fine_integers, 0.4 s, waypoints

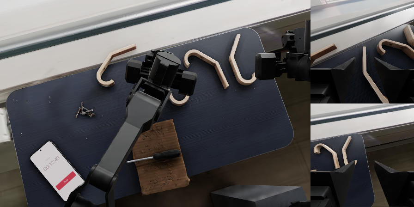R 392 -399 132, 45 -11 -89, -23 -97 0, 46. L 493 -110 50, 60 -35 -72, -49 -87 1, 45. Camera 198 4 904, 23 -7 -97, -29 -96 0
39244,-39946,13199,29797,-3390,7257,4569,49302,-11026,4962,26559,-6976,10592,4477

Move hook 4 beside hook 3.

39243,-39958,13249,29798,-3382,7295,4520,49281,-11022,5849,26572,-6976,10652,4419
